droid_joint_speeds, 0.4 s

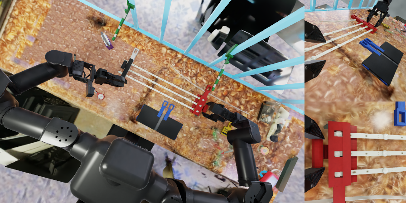R joints 88 -110 -67 -96 -25 10 58, 422 -308 15, -3 35 -94, 100 7 0, 56. L joints -68 100 -97 -116 -7 -43 -16, 286 226 108, 25 -78 -57, -62 33 -72, 35. Camera 295 32 996, -1 -1 -100, 52 -86 0

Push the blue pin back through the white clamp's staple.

[0.00, 0.00, 0.00, 0.00, 0.00, 0.00, 0.00, 0.86, -0.05, -0.08, 0.11, 0.12, -0.15, -0.19, -0.25, 0.65]
